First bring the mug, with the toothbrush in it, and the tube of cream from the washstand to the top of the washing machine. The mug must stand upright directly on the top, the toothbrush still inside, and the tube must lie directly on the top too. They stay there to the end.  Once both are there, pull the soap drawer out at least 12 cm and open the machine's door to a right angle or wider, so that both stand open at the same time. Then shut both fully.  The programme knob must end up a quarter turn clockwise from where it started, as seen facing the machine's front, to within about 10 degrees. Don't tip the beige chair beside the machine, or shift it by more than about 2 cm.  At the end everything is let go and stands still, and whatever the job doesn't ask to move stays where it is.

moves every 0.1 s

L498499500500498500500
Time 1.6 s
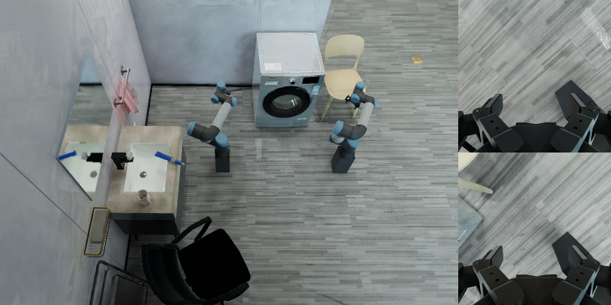C559 R787999780499600498573499432085 L483999782498600501574502433085

L492495501500494501500
L483489502500488501500
L473483502499481502500
L464477501499474503500
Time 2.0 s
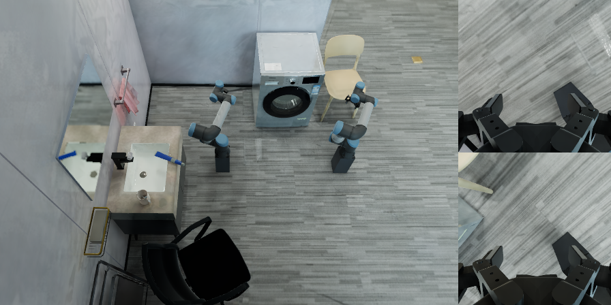C559 R787999780499600498573499432085 L477999783497600501584503446085

L456472499498468504500
L449468496499463504500
L444465491499459504500
L439463486499456505500
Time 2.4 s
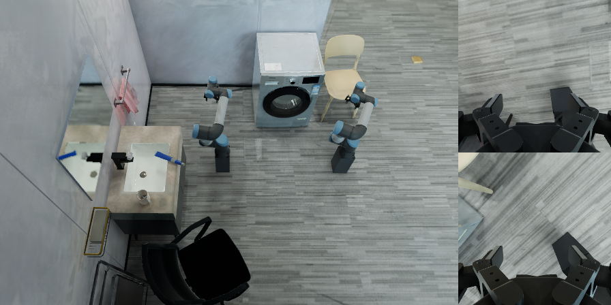C559 R787999780499600498573499432085 L458999782492600497599508490085

L436460480498454506500
L434459473498452507500
L434458466498450507500
L436458459499449507500
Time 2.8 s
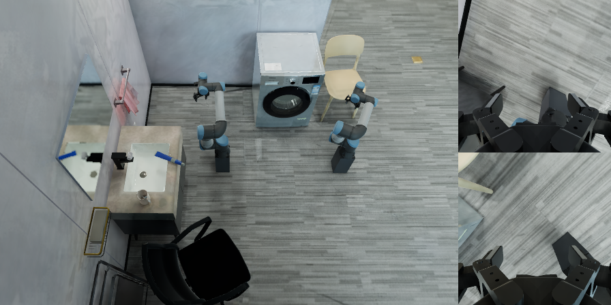C559 R787999780499600498573499432085 L435999772488599489586516548085

L439458453499450507500
L444460448498451508500
L450462445497453508500
L457464444497455507500
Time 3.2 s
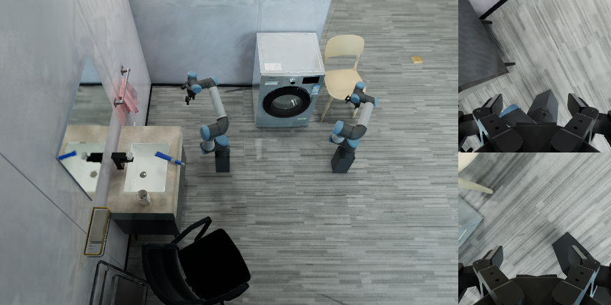C559 R787999780499600498573499432085 L414999754488597480541524588085

L464467444498458507500
L470470446498461507500
L476474449498466507500
L482478455498471505500
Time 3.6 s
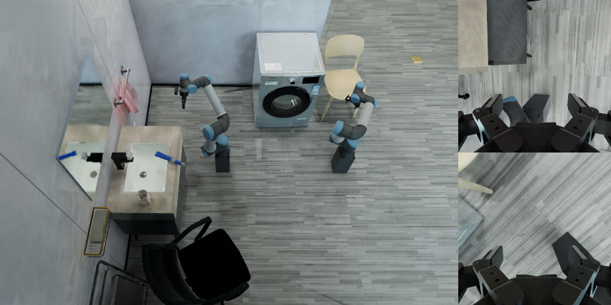C559 R787999780499600498573499432085 L403999736490596473494527596085

L487483463498476504500
L491488473498482503500
L495493483498489502500
L498497492499496501500
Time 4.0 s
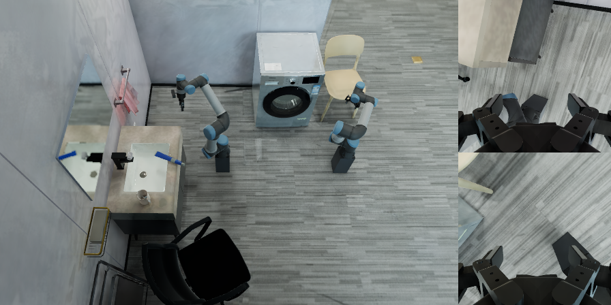C559 R787999780499600498573499432085 L400999727493595470474528592085

L500500497
hold
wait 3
L499500498500498500500
L495498494499494501500
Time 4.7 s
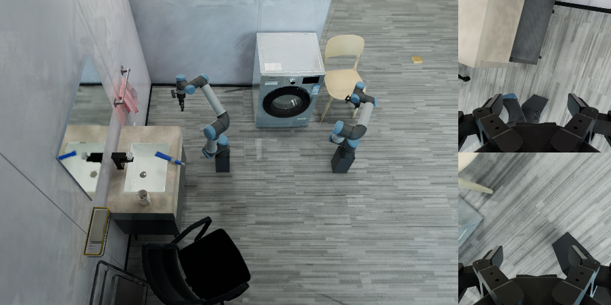C559 R787999780499600498573499432085 L400999726493595469472528592085

L489496488499488502500
L482494482498481504500
L477493474498475505500
L473491467497470506500
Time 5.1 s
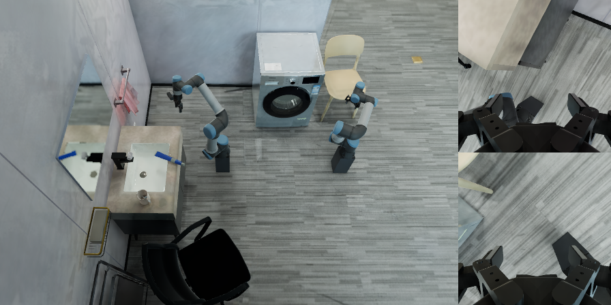C559 R787999780499600498573499432085 L393999719496594466449527582085

L470490459496466507500
L468490452495462508500
L468491444494459509500
L469492437493456509500
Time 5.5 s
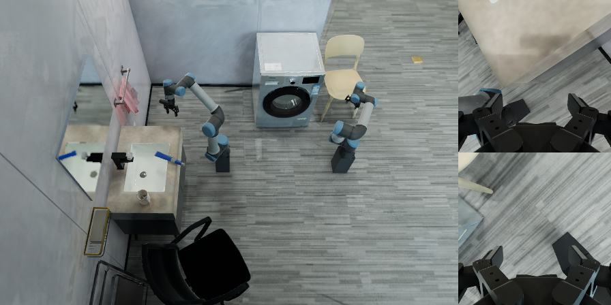C559 R787999780499600498573499432085 L382999701504592460415524547085

L472494430492455510500
L475495425491454510500
L480497420490454510500
L486498417489454510500
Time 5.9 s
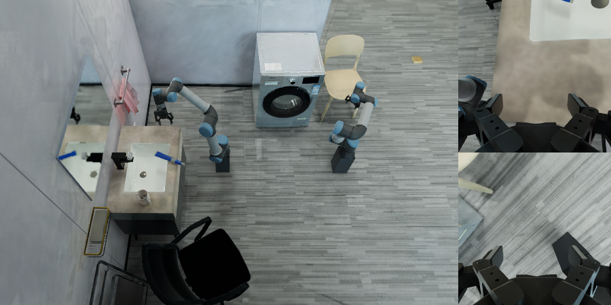C559 R787999780499600498573499432085 L372999674517588456401513490085

L492500414489455510500
L499502415489456509500
L504503417489458508500
L510505421488461507500
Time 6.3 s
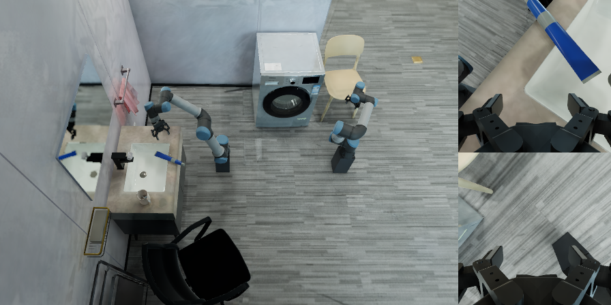C559 R787999780499600498573499432085 L372999644531585457421497439085

L513505427488465506500
L516506434489469505500
L516506444491474504500
L515506454493479503500
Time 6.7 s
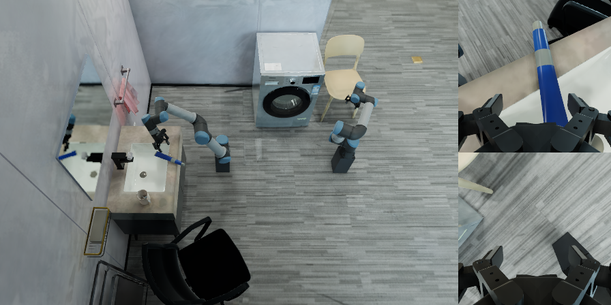C559 R787999780499600498573499432085 L377999621541582460449483415085

L512504466495484502500
L508503479497490501500
L503502491498496500500
L500502498
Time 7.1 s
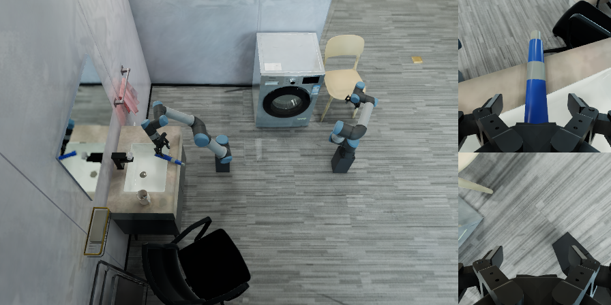C559 R787999780499600498573499432085 L379999613544581461460479411085

hold
hold
hold
hold
L503504497501500503481
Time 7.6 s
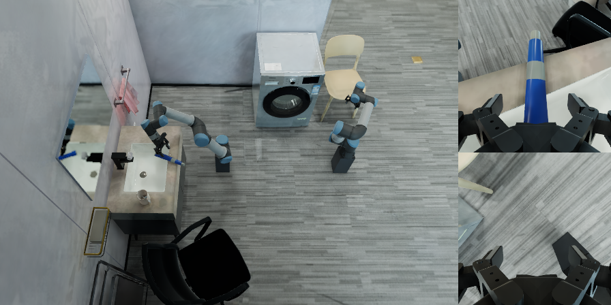C559 R787999780499600498573499432085 L379999613544581461460479411084

L506508495502501505481
L508510493502501506482
L507509494502501505500
L506508494502501504500
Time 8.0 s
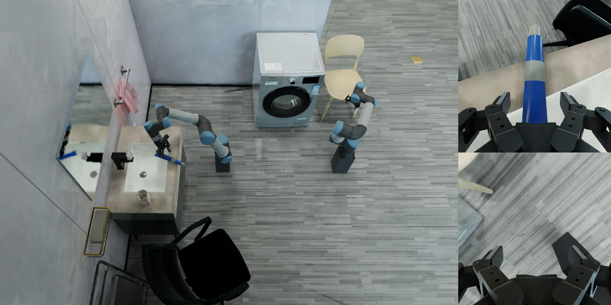C559 R787999780499600498573499432085 L381999611538585463460479411066

L506507495502501503500
L505506496
L504507497
L503507497
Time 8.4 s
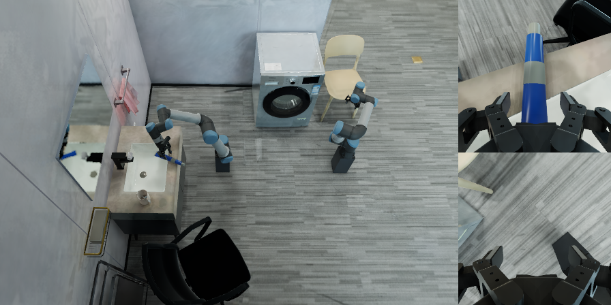C559 R787999780499600498573499432085 L382999610536586464460479411066

L503506497
L503505497
L503505498
L503504498
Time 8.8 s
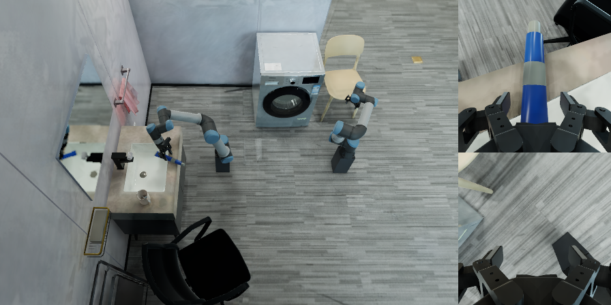C559 R787999780499600498573499432085 L383999609536586464460479411066

L503504498
L503503498
L503503498500500501500
L502502498
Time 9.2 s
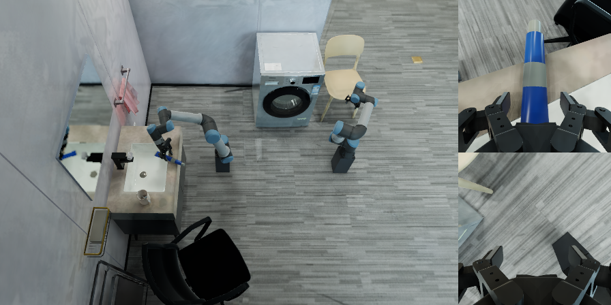C559 R787999780499600498573499432085 L384999608536586464460479411066

L502502498
L502502499
L502502499
L502503499
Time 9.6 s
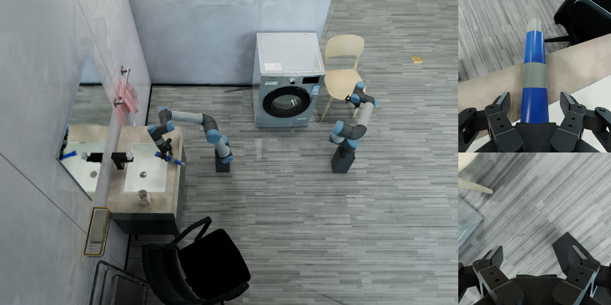C559 R787999780499600498573499432085 L384999608536586464460479411066

L502502499
L502502499
L502502498
L502502498
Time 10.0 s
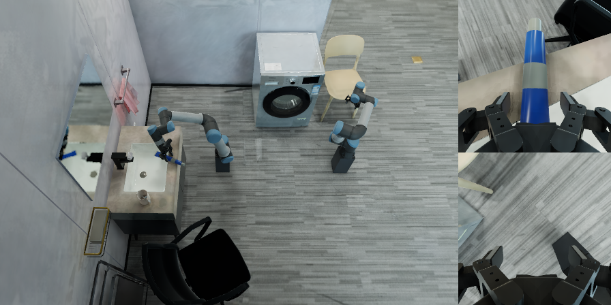C559 R787999780499600498573499432085 L384999608536586464460479411066

L502502498
L501502499
L501502499
hold
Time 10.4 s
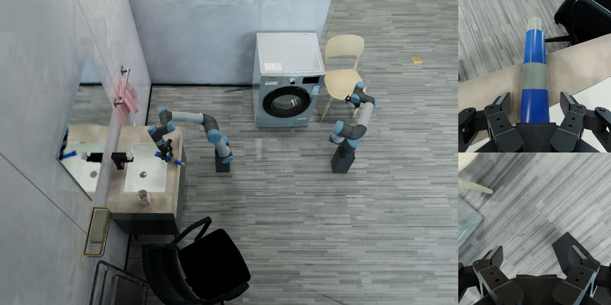C559 R787999780499600498573499432085 L385999607536586464460479411066

hold
hold
hold
L501500499501500500460
L501500500501500500460
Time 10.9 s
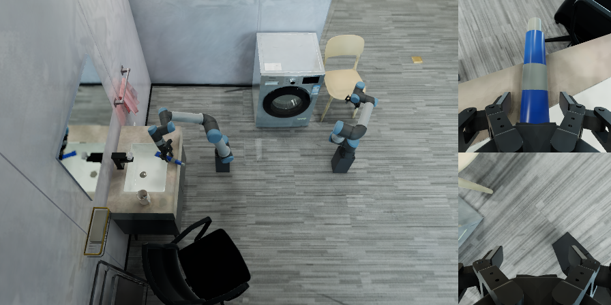C559 R787999780499600498573499432085 L385999607535586464460479411057

L500500500500500500460
L499499501500500500460
L499500500500500500464
L498498502500500500465
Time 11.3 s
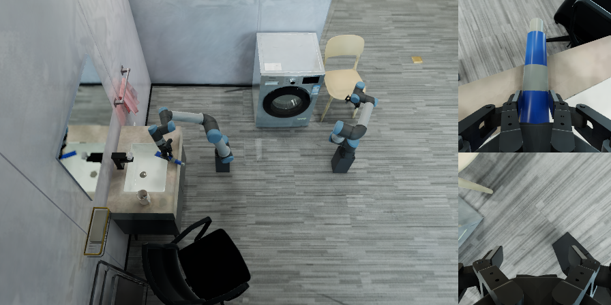C559 R787999780499600498573499432085 L385999607535586464460479411035

L498502501500500500465
L498499502
hold
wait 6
L503487503
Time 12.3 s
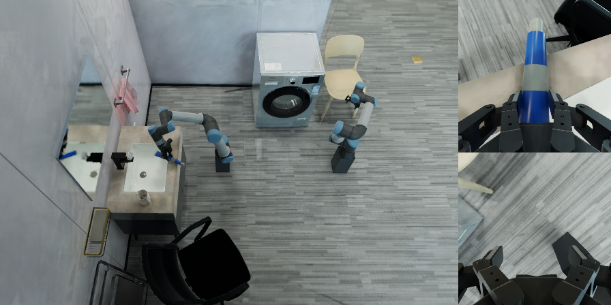C559 R787999780499600498573499432085 L385999608535586464460479411035

L507474506
L514462513
L518461518
L521460522
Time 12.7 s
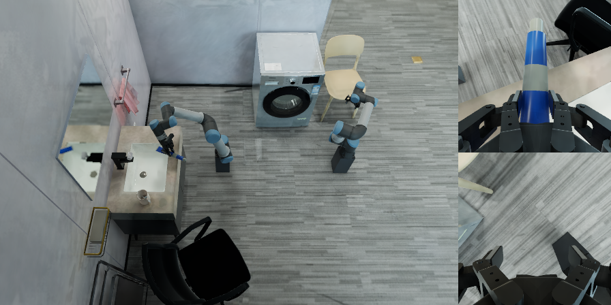C559 R787999780499600498573499432085 L390999612535586464460479411035

L522460522
L514475514
L505490506
hold
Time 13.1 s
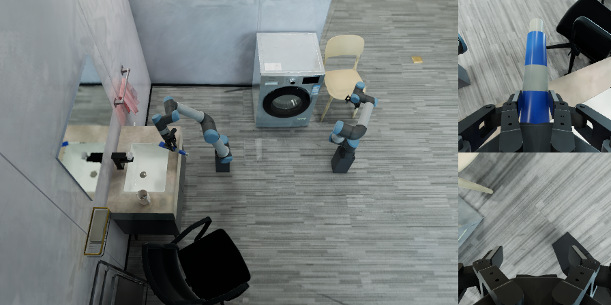C559 R787999780499600498573499432085 L395999617535586464460479411035

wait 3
L497500502501502500490
L490499511502506500490
L479498525503512500490
L469498541503519500490
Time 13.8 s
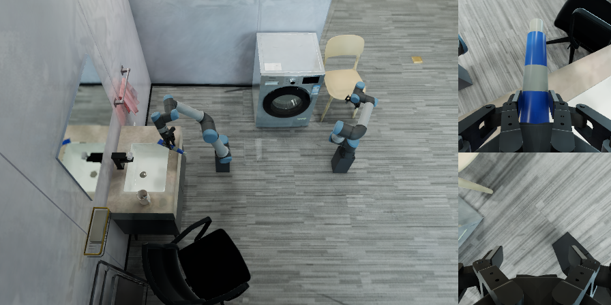C559 R787999780499600498573499432085 L390999623532587463452481414035

L461497556504525501490
L458495570505531501490
L456494584506536501490
L459493596507541500490
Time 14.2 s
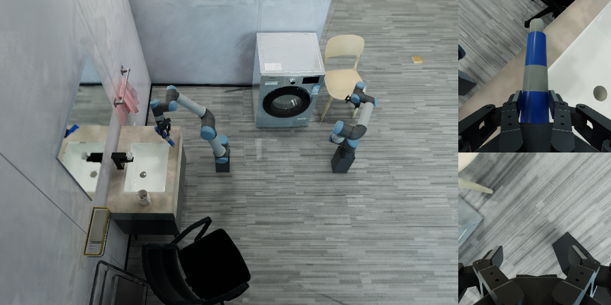C559 R787999780499600498573499432085 L375999649515590459422486439035

L464493607507544500490
L473492616507547499490
L483492624506549499490
L495491628506550499490
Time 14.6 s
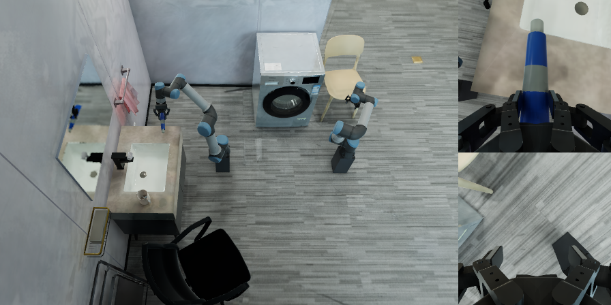C559 R787999780499600498573499432085 L366999692493593464401490492035

L507491628505551500490
L520491626505552500490
L532491621504552500490
L542491614504550499490
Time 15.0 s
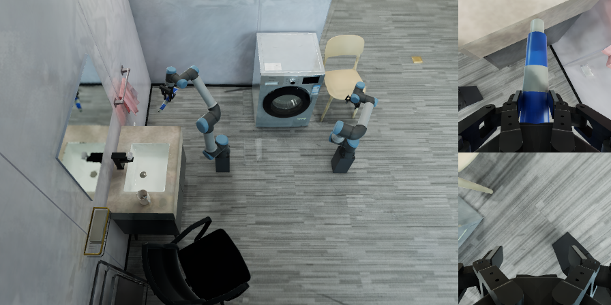C559 R787999780499600498573499432085 L375999738476595481416489553035

L550491603503547500490
L555492592503544500490
L557492579503541501490
L555493567503537500490
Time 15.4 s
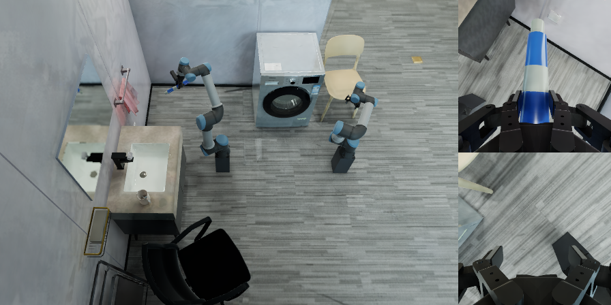C559 R787999780499600498573499432085 L395999770470595499456487589035

L551493553502532501490
L544495541502526500490
L534496528501519501490
L521497516501511500490
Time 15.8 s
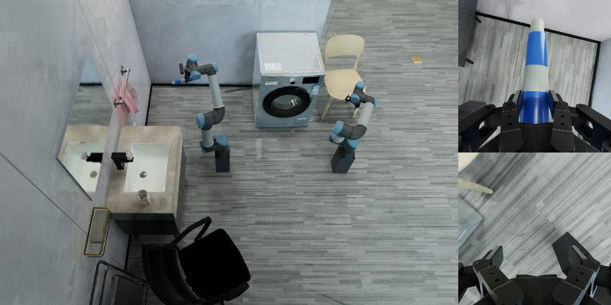C559 R787999780499600498573499432085 L410999785471595510485485598035

L509498505500505501490
L502499500
hold
L501498499
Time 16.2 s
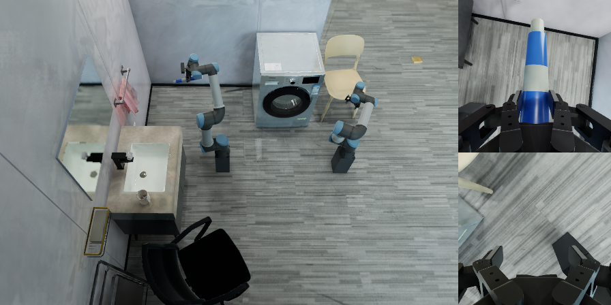C559 R787999780499600498573499432085 L411999786471595511488485598035

L500499498
L500499499
hold
hold
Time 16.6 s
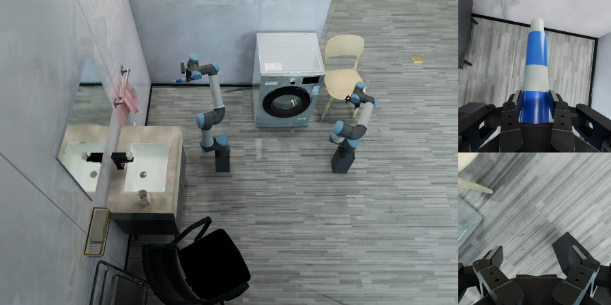C559 R787999780499600498573499432085 L411999786471595511488485598035

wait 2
L503500507500502500490
L513501529501509500490
L529502560502519500490
L550504591502529501490
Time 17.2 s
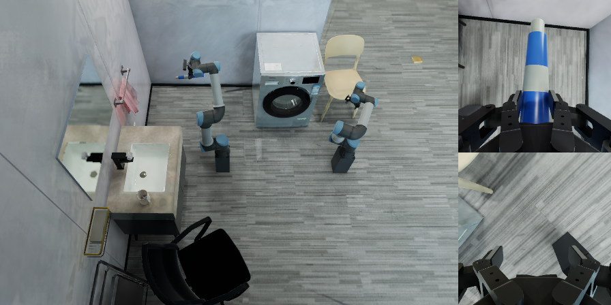C559 R787999780499600498573499432085 L418999799473595517503483599035

L574506613502536501490
L602509627503543502490
L575507584503529501490
L594509582503532502490
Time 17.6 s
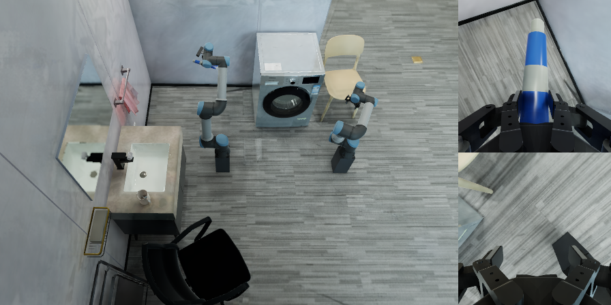C559 R787999780499600498573499432085 L448999835481594530545481587035

L623513586504538502490
L611511575503534502490
L624514562504534502490
L647516554505537502490
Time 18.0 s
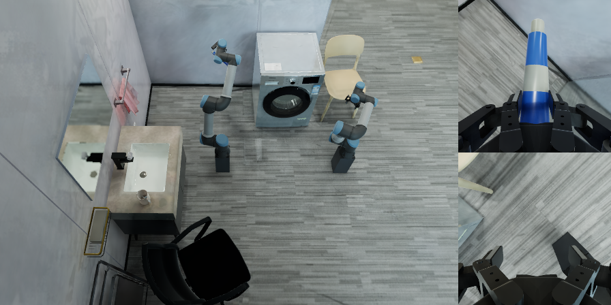C559 R787999780499600498573499432085 L491999859494591540577479560035

L632515547504534502490
L632516529504532502490
L642518517505533502490
L627516513505529501490
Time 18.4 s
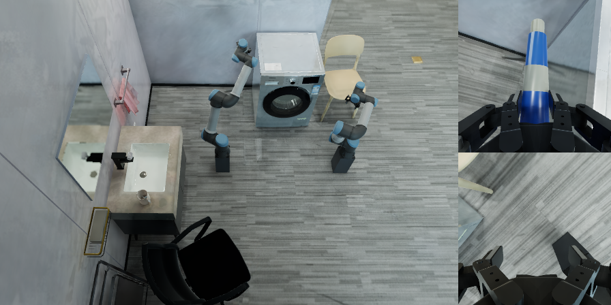C559 R787999780499600498573499432085 L544999870511589545596479519035

L612515501504525501490
L604515494504523501490
L621516488505527501490
L575511489503517500490
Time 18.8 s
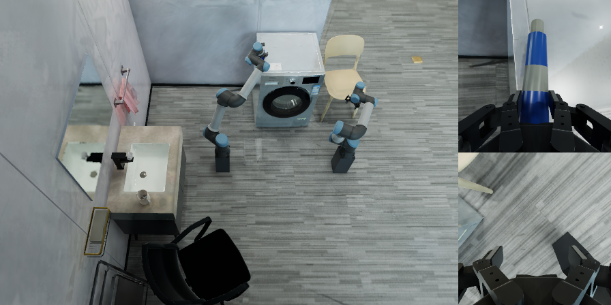C559 R787999780499600498573499432085 L582999866523587544597479489035

L534505494501507500490
L509502499
L502501500
L502501501
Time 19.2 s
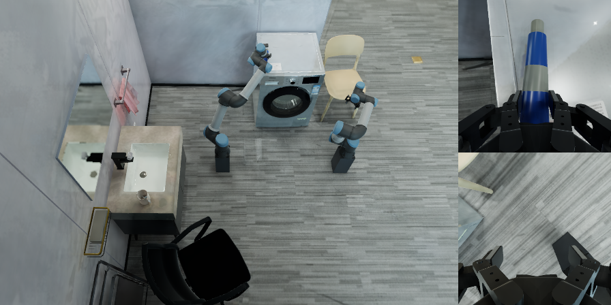C559 R787999780499600498573499432085 L587999865525586544597479486035

L502501501
hold
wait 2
L500501500
L500502500
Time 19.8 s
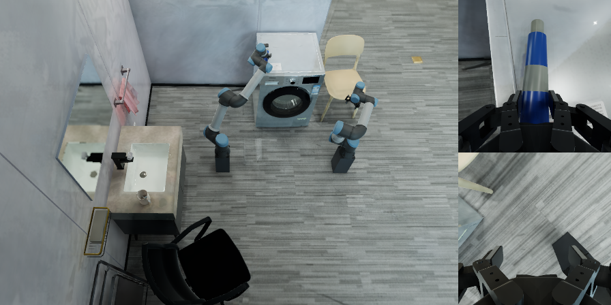C559 R787999780499600498573499432085 L587999866525587544597479486035

L500503500
L499502499
L499501499
L499500499
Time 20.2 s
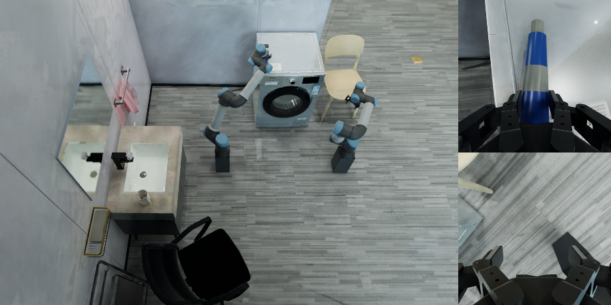C559 R787999780499600498573499432085 L587999866525587543597480486035

L499499499
L499500499
L499500498
L499500499
